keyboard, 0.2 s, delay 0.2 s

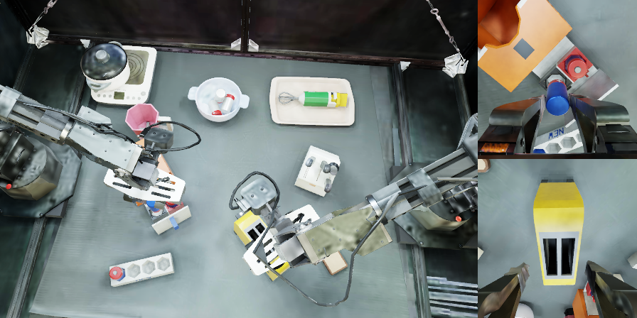R 72 753 166, -20 95 25, -80 -1 -60, 59. L -170 785 255, 1 100 3, 97 0 -24, 26. Camera 877, 2 91 41, 100 -2 0

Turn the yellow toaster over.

L> w1 x26
